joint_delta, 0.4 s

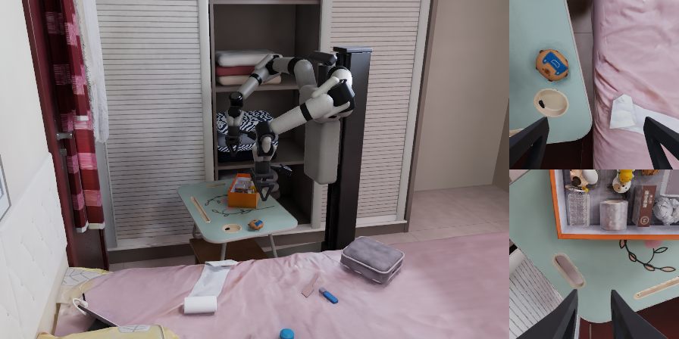R joints -72 80 -85 -118 -30 -26 -58, 310 -243 192, 2 0 -100, 48 88 1, 27. L joints -80 59 -89 -96 -56 -55 -32, 356 238 183, 1 0 -100, 14 99 0, 79. Camera 927 1695 851, -33 -88 -34, -94 35 0

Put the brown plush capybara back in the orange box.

R500500500500500500500501 L671337492575461660450501
